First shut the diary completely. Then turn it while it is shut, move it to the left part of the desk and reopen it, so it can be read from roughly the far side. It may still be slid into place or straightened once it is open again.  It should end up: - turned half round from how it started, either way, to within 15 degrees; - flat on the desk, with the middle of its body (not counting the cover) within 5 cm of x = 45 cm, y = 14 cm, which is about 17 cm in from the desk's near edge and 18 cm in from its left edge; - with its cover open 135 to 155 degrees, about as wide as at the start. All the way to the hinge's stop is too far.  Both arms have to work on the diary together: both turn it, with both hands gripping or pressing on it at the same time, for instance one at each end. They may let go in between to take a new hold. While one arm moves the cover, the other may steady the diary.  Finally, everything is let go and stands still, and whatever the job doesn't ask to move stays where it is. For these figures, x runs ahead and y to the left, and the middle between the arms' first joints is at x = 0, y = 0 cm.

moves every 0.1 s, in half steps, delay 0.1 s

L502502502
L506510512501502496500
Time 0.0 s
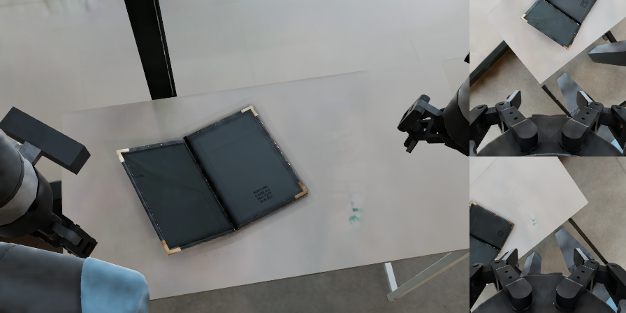C567 R564674319501600499586499448085 L440672296502600501586499450085

L511522523501504494500
L518540539503506488500
L524558555504508484500
L530576568504510481500
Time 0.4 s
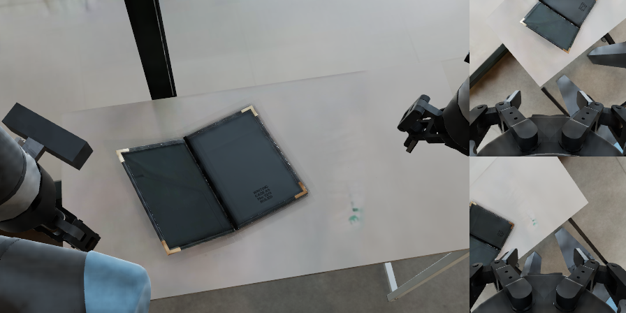C567 R564674319501600499586499448085 L441674299504600503586498449085

L533592579508512475500
L535606588508514473500
L534620592511518470500
L532630592514520466500
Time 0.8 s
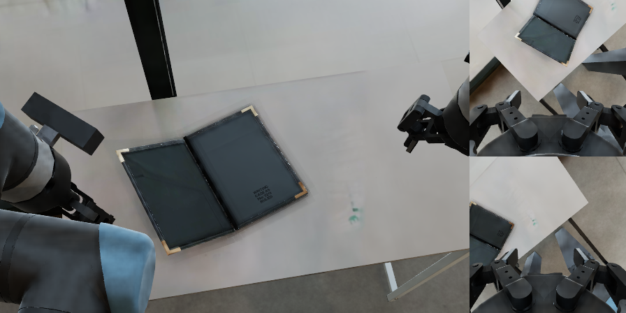C567 R564674319501600499586499448085 L445683309514599505583491444085

L529638589518522465500
L524642581521522464500
L520644572525522465500
L515642559529524464500
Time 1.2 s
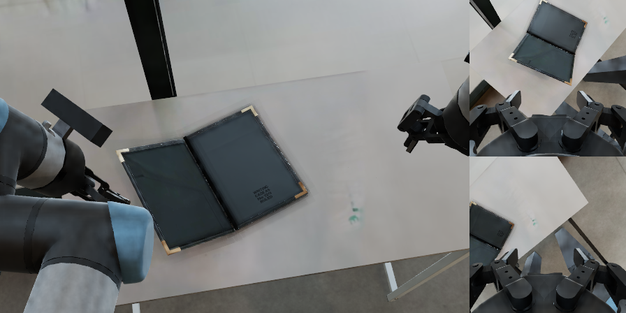C567 R564674319501600499586499448085 L450700322530595512575484435085

L510640545531524464500
L507632530532524466500
L505624515534524467500
L502614502536524469500
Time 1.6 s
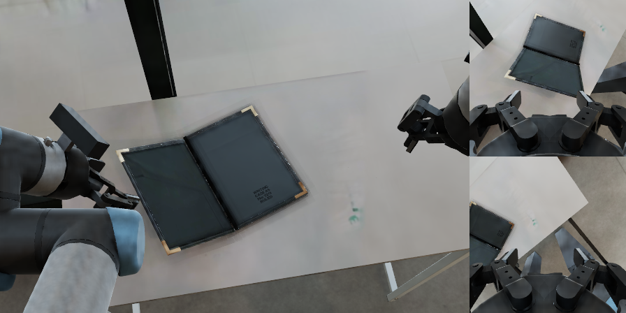C567 R564674319501600499586499448085 L451716328545587520565483426085

L500602490537522472500
L499590479537522474500
L499578469536520477500
L500564463535518479500
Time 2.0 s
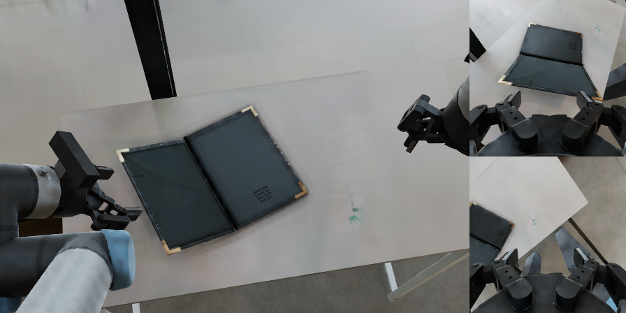C567 R564674319501600499586499448085 L451728327557577528556488418085

L501552459533516483500
L501542459530514484500
L501532461525510487500
L502526466519508490500
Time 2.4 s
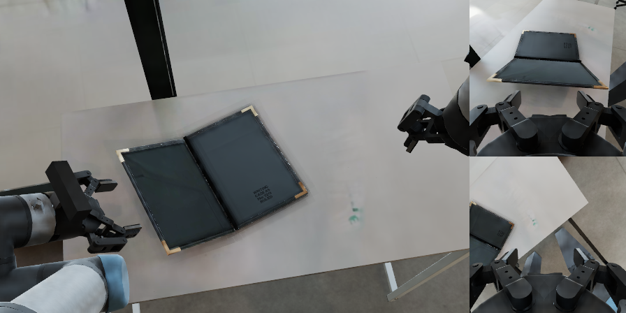C567 R564674319501600499586499448085 L451734324565568534550496413085

L502518472514506493500
L501512480507504495500
L501508486
L500506490
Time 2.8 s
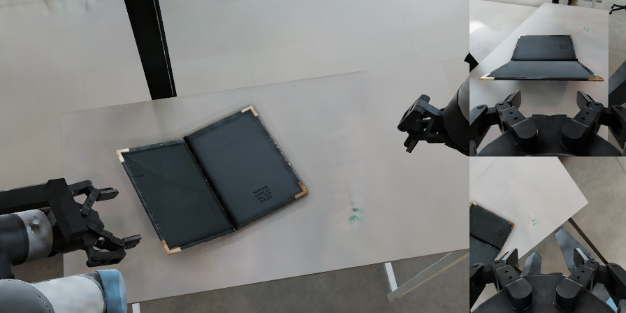C567 R564674319501600499586499448085 L451735321567564537548500412085

L500506492
L499506494
L499504494
L501504496
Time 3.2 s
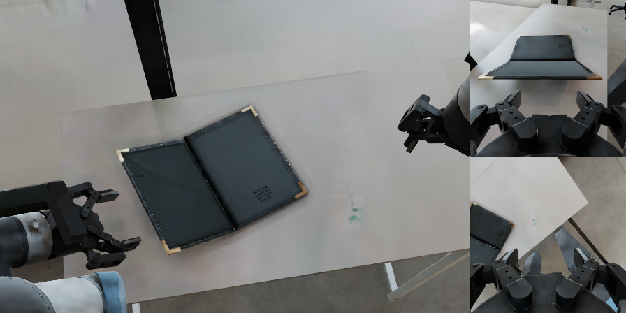C567 R564674319501600499586499448085 L451736320567564536547500412085

hold
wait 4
R498508508500502502500 L505508505
R496518516502504502500 L510516509
R496522519501506504500 L512522509
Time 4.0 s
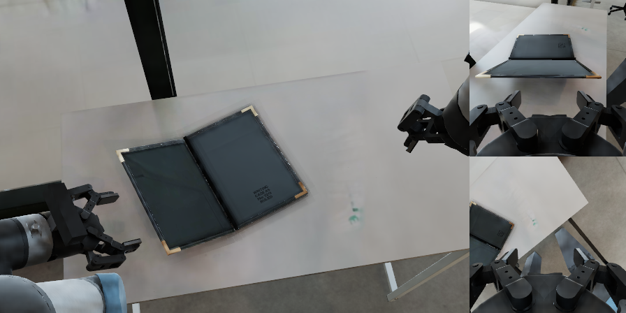C567 R564674319501600499585499448085 L452737320568564536548500412085

R494530525499508504500 L518526512
R492534527499508504500 L521528515
R492532527498508502500 L521526515
R492534527498508502500 L525522518
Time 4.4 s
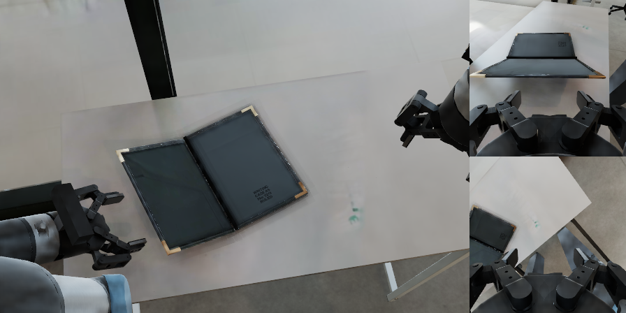C567 R563677322499600499584500445085 L454740321568564536548499412085

R491536529498508502500 L529518519
R492534527498508502500 L529514519
R490534526498508502500 L532508522
R489536528498510502500 L534504522
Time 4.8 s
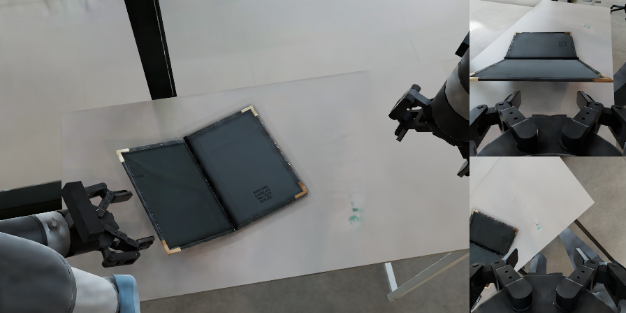C567 R562681325499600499582500442085 L457742323568564536548499412085

R490534526498508502500 L532500522
R490534526498508502500 L530490519
R490536526498508502500 L529480519
R490536526500506502500 L527470518
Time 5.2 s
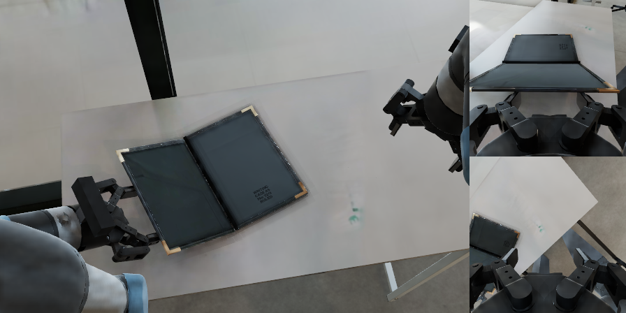C567 R561685329499600498579500439085 L461742325568564536547499412085

R490534524500506502500 L525466518
R490534526500506502500 L525462518
R490536526498506502500 L527460518
R488536526498506502500 L529460519
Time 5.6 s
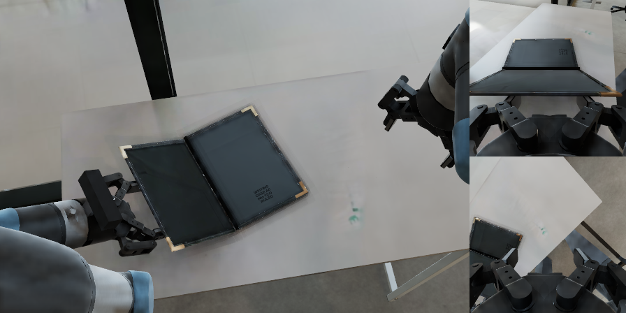C567 R561688332498600498578500437085 L463739326568564536548499412085

R488536524498506502500 L529462519
R488536524498506502500 L530462519
R488536526498506502500 L532464522
R488536526498506502500 L534464522
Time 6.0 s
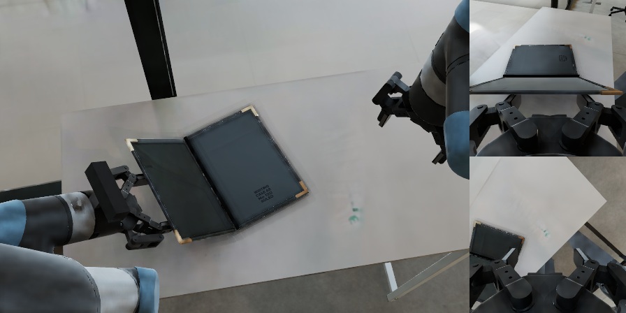C567 R559692335497600497576500435085 L467734328568564536548499412085

R488536526498506500500 L532466522
R488536526498506500500 L534470522502500502500
R488536526498506500500 L536472523501500504500
R488538526498506502500 L538474523499500506500
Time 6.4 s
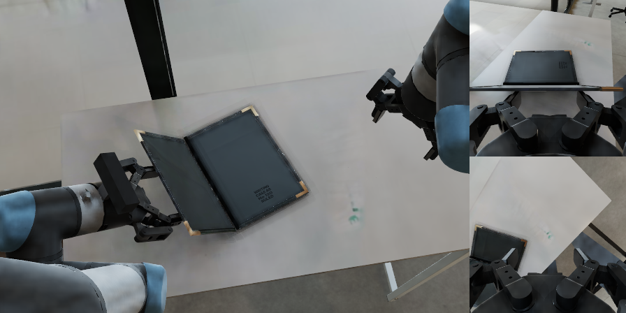C567 R558696339497600497574500433085 L471731331567565536548499412085

R488534524500506502500 L536476523499500506500
R488536524500506502500 L537478525498500508500
R488536524500506502500 L539480525496500509500
R488536524498506502500 L541482526495502511500
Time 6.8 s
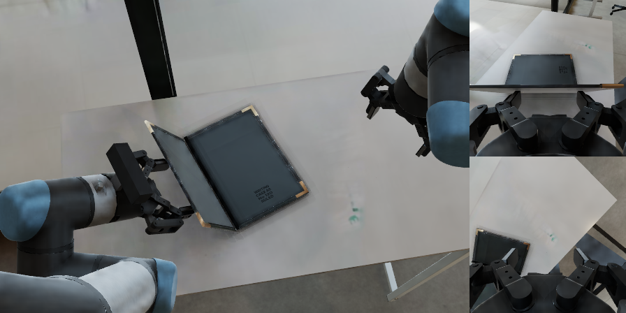C567 R557700342497600497573500431085 L475729333565567535548499412085

R488536524498506502500 L539484525495502511500
R488536524498506502500 L542488524495500513500
R486536526498506502500 L541490526495500513500
R486534526500506502500 L543492526495500513500
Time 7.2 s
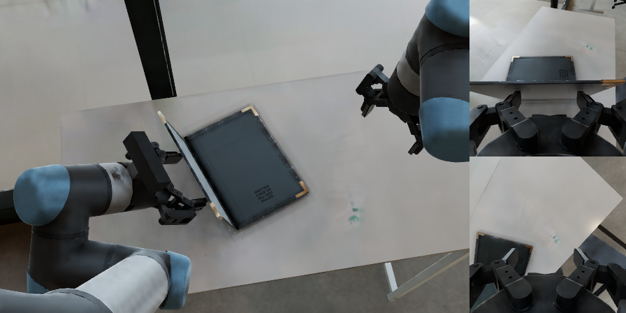C567 R556704345496600496571500429085 L480728335562571533547499412085

R486532526 L540494523495500511500
R486532526500506500500 L542496524495500511500
R486532526500506500500 L542498524495500511500
R486534527500506500500 L541500526495500513500
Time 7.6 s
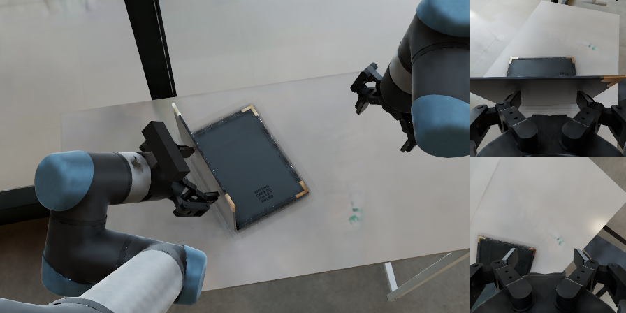C567 R554708347495600496569500427085 L485728338559575531547499412085

R488532526500506502500 L540502523495500513500
R487532528500506502500 L539504525495500513500
R486532527500506502500 L540508523495500513500
R486534527498506502500 L540510523495500513500
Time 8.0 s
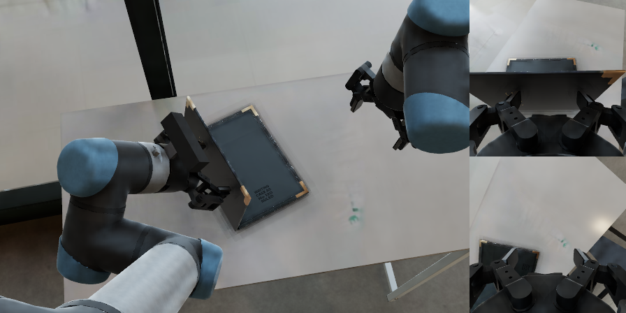C567 R553712350495600496567500426085 L490730340554579529547499412085

R486532526498506502500 L538510523495500511500
R484532525498506502500 L538516523495500513500
R484534525500506502500 L536520523495500513500
R484534525500506500500 L536522521493500513500
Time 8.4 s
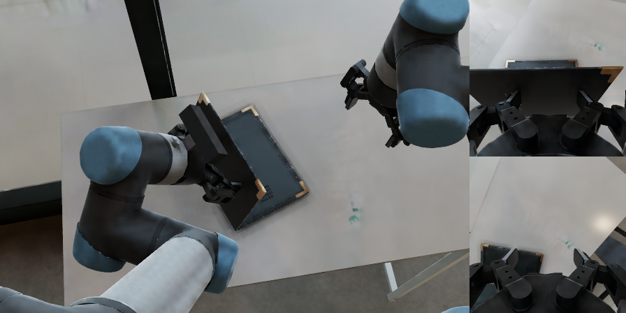C567 R552716353494600495565500424085 L494731343550582527548500412085

R484532525500506500500 L534524520493500513500
R484532525500506500500 L533526518493502513500
R482534525500506502500 L531530517493502515500
R482534525500506502500 L531532517493502515500
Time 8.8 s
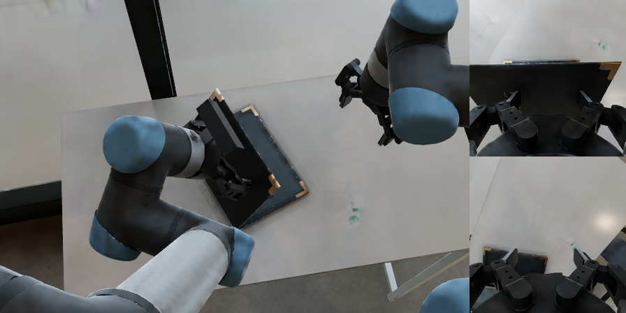C567 R550720356494600495563500422085 L498734345546586524547500412085

R483532523500506502500 L529532517493500515500
R483534523500506502500 L527534516493500515500
R483534523500506502500 L525536516493500515500
R483534523500506502500 L524538514493500515500
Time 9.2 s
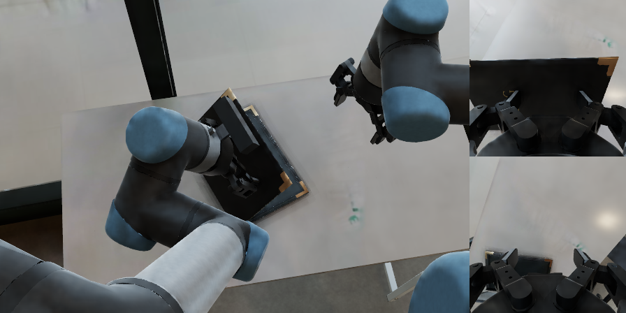C567 R548723358493600495561500421085 L501738347541588522547500412085

R483534523500506502500 L522538513495500513500
R481532520500506500500 L518536510495500513500
R481530518 L516534510495500513500
R484526517500506500500 L512532509495500511500
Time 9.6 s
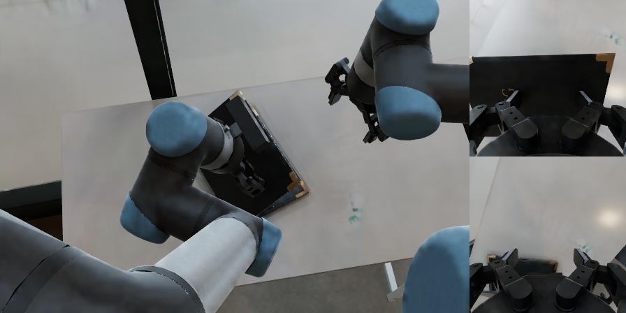C567 R546728361493600495559500419085 L503743348536591519547500412085

R484524515 L511530507493500511500
R487522513 L509528506496500509500
R487520513 L509526506496500509500
R490518510500502502500 L507520506496500507500
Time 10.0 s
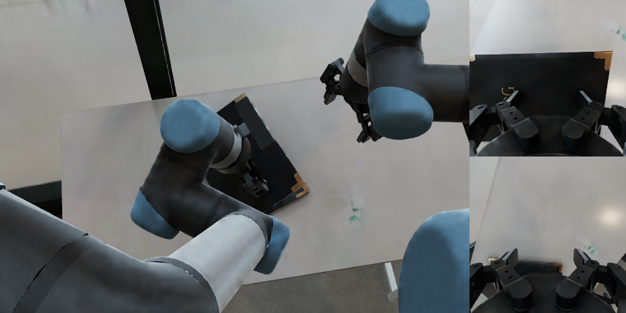C567 R545730362493600495557500418085 L504747348532593517547500412085

R490516510 L507518506496500507500
R490514508 L505516505496500507500
R490514508500502502500 L505516503496500507500
R490512508 L503516503497500505500
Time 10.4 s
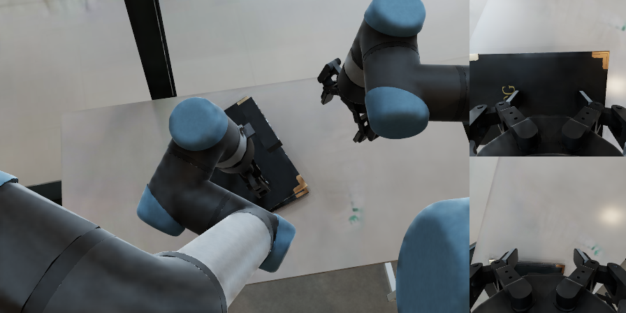C567 R544732363492600495556500417085 L505749349529594515547500412085

R490512506 L503514503
R490510506500502500500 L503512503499500506500
R492510506 L503510503
R493508505 L503510503
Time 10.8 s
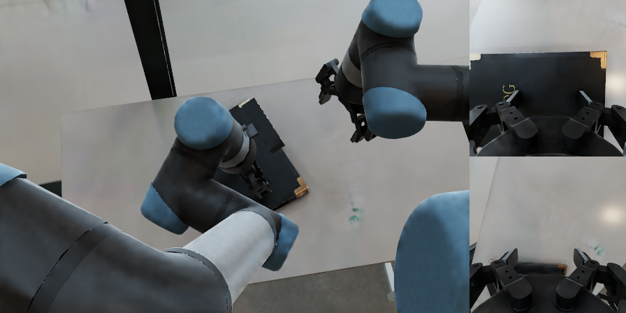C567 R543733364492599495556500417085 L505750349527595515548500412085

R493508505 L503510503499502504500
R493508505 L503508503
R495508505500502500500 L503508503497500503500
R495508505 L503508503
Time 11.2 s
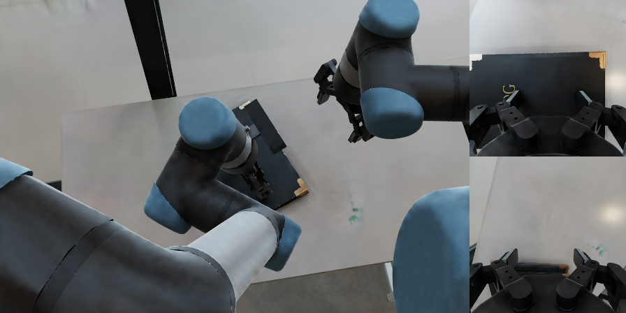C567 R542734364492599495555500417085 L505752349526596514547500412085

R495506505 L503508505
R495506505 L503508505499500504500
R493506505 L503508505
R493506505 L503508503499502504500
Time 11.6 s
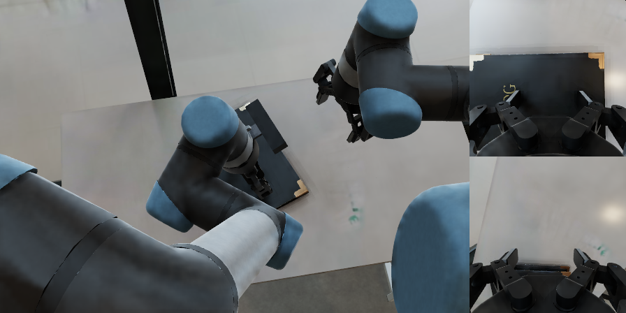C567 R542735365492599495555500416085 L506753349525596513548500412085

R493508505 L503506503
R495506505 L503506503
R495506503 L503504503
R495504503 L503504503
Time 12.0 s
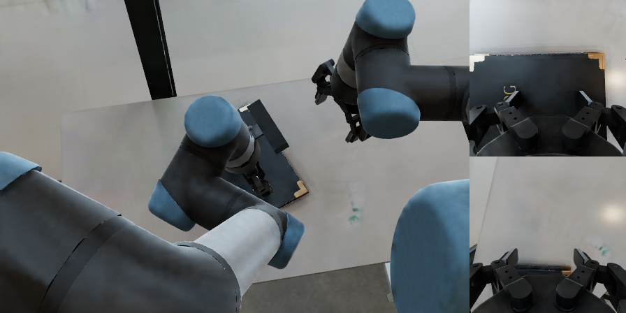C567 R542736365492599495555500416085 L506754349524596513547500412085

R498502502 L502502500
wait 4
R491506502500502500500 L494494499
R485512501 L487488495
R481518502 L477486491500498500500
R479522501 L468484489500498498500
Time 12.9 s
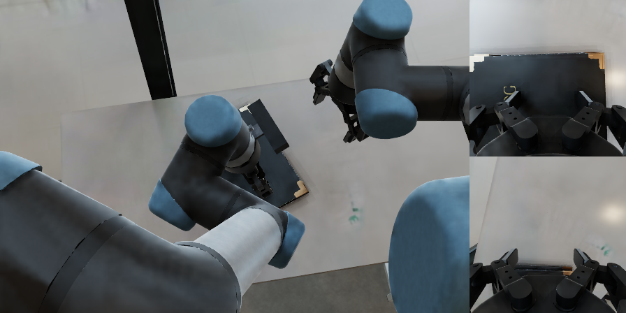C567 R540737365492599495554500416085 L505753349524596513547500412085

R477524503500502502500 L462486487
R477524503 L458488486503498495500
R477524503 L456490486503498495500
R475526502 L456492486503498495500
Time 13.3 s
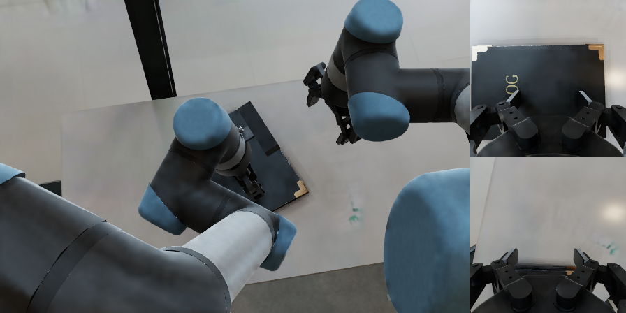C567 R538739366491599495554500416085 L501752348524596513548500412085

R475526502 L456492486503498495500
R475526501498502500500 L456492486503498495500
R477524501 L456494486505498495500
R477524501 L456494486505498495500
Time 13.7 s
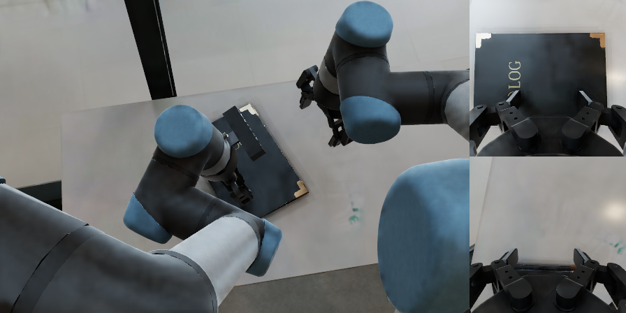C567 R534743366491599494553500415085 L495752345526595514549499413085

R477524501 L456494486505498495500
R477526503500502502500 L456494486503498495500
R475526502 L456494486503498495500
R475526502 L456494486503498495500
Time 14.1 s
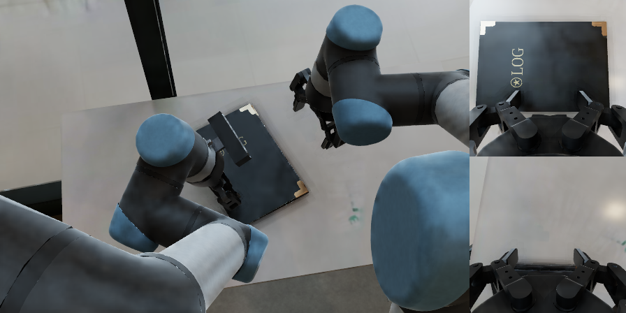C567 R532746366490599494553500415085 L490752344528595516550500413085

R475526502 L458496486503498495500
R475524502 L458496486503498495500
R477524501500502500500 L458498486505498495500
R477524501 L458500486505498495500
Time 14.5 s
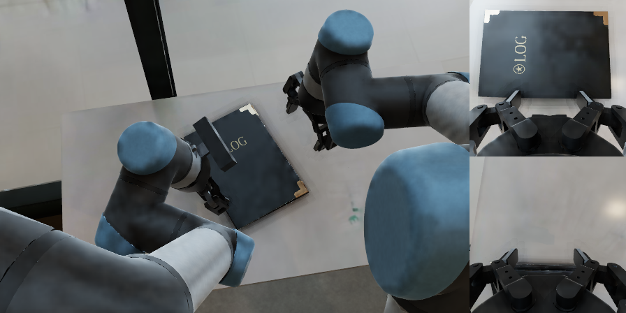C567 R529749367490599494553500415085 L486752342529594517550499414085

R477524501 L458504486505498495500
R477524501 L460506487503498495500
R481520502 L468506489
R487522501 L477510493
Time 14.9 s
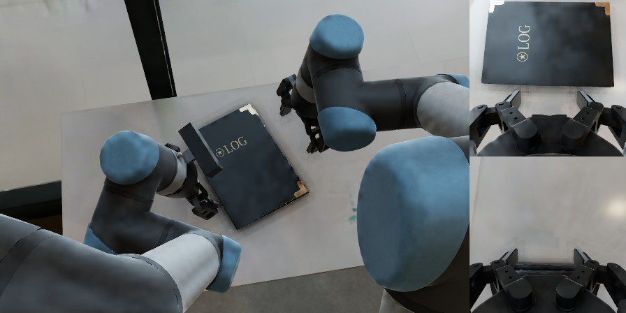C567 R526751367490599494552500415085 L481753340531593519551500414085

R494524501 L485512494
R498526500 L492514498
R496526499 L498514500
R495524495 L502514502
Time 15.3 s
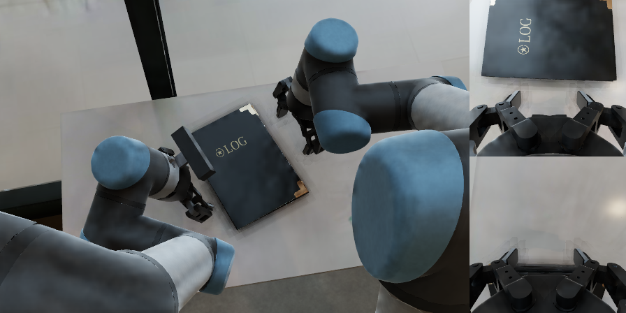C567 R525754367490599494552500415085 L479754340532593519552500414085

R494522492 L505512503
R492522490 L507512504
R494518490 L507508506
R492514490 L509506506
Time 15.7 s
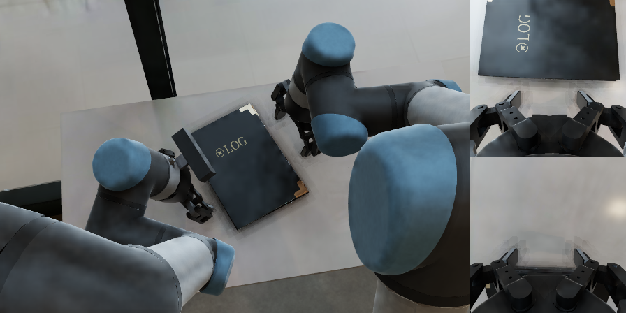C567 R524757367490599495552501415085 L479756340532593519552499414085

R492510490 L510504509
R491508488 L512502509
R491506488 L512500509
R491506488 L512500511
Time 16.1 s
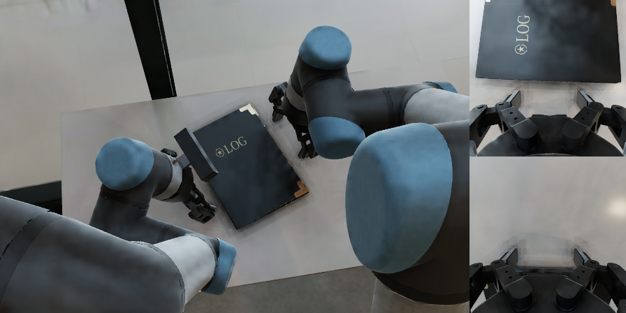C567 R523758367490599495552501415085 L480757340532593519552499414085

R492504488 L512500509
R492504490 L510500509
R494504490 L510500509
R496504491 L508500508
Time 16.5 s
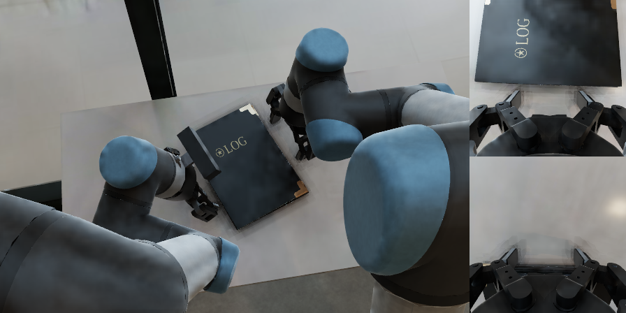C567 R522758366490599495552501415085 L482757341532593519552499414085

R496504491 L508498508
R496504491 L506498508
R494504490 L506498508
R494502488 L506500508
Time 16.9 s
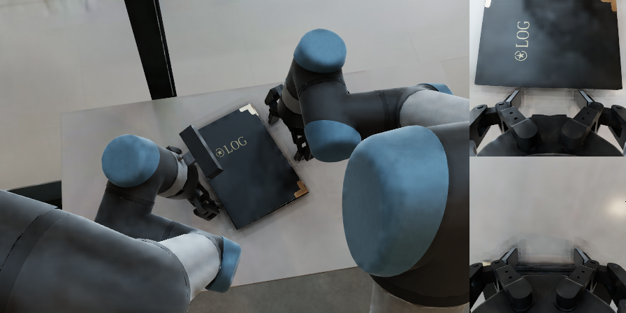C567 R521758365490599495552501415085 L482757341532593519552499414085

R494502488 L509500506
R494502488 L509500506
R494502490 L509500506
R494502490 L509500506
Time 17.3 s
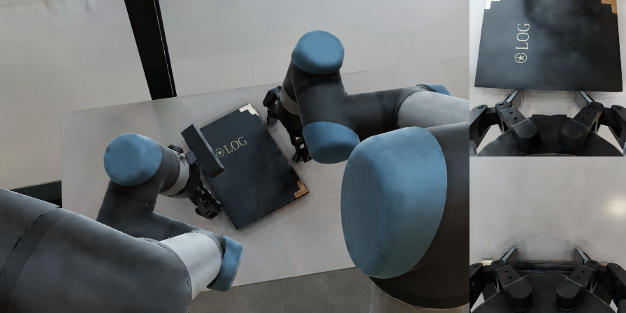C567 R520758365490599494552500415085 L483757342532593519552499414085

R495500493 L507500506
R497500493 L505500505
R499500494 L503498505
R501500494 L503498505
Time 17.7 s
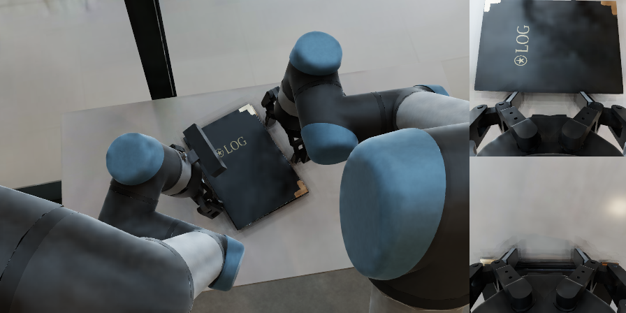C567 R519758364490599494552501415085 L484757342532593519552499414085

R501500494 L501498504
R501500494
R501500496
hold
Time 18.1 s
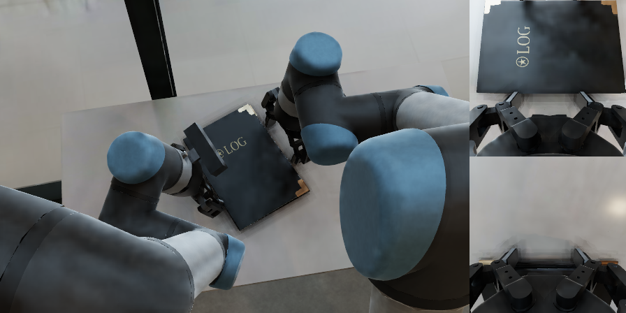C567 R520758364490599494552500415085 L484757343532593519552500414085

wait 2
R489500502500490500500 L500500490500490500500
R478500507500478500500 L500500482500478502500
R469500509500470500500 L499500475500470502500
R462500512500462500500 L501498469499462504500
R458502515500458500500 L501496467499458504500
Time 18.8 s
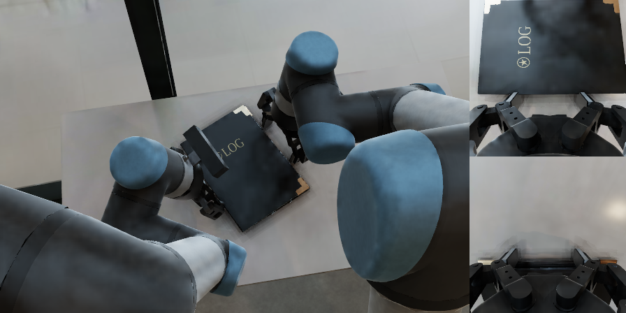C567 R517758364491599493559500419085 L484757341529593521559500419085

R456502513498458500500 L501496467499458504500
R454502512498456500500 L501494467498458502500
R452502512498456500500 L503494468498456502500
R452502512500456500500 L503494470498458502500
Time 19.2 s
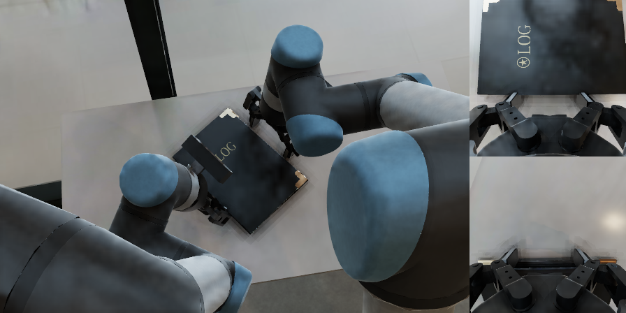C567 R513758366492599492571500429085 L484757337524594524571500429085

R451502509500456500500 L504494472498458502500
R451504509500456502500 L504494472498458502500
R451504507500458500500 L506494475498458502500
R450504505498458500500 L506492475498458502500
